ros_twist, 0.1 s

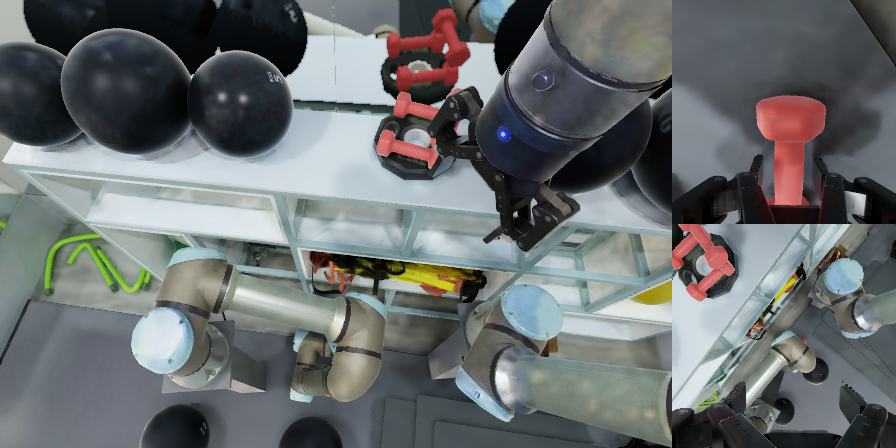R 28 -124 1268, 8 10 -99, -88 -46 -11, 87. L -16 17 28, -26 -1 -97, 59 -80 -15, 50. Camera -172 19 1629, 46 -1 -89, -7 -100 -2

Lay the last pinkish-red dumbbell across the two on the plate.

right_twist: {linear: {x: 0.000, y: 0.000, z: 0.000}, angular: {x: 0.00, y: 0.00, z: 0.00}}
right_gripper: {position: 0.088}
left_twist: {linear: {x: 0.001, y: -0.007, z: 0.009}, angular: {x: -0.04, y: -0.01, z: 0.00}}
left_gripper: {position: 0.039}
